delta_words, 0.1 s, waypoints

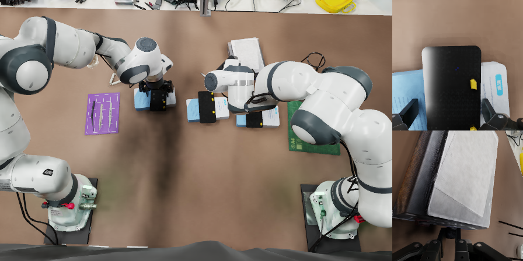R 261 1086 687, 59 67 46, 62 -74 27, 17. L -177 1087 604, -2 100 -1, 100 2 -1, 88. Camera 1118, 0 93 36, 100 0 0

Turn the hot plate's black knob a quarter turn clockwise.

R near 1 tipleft 2 close 17 L up 9 tipaway 0
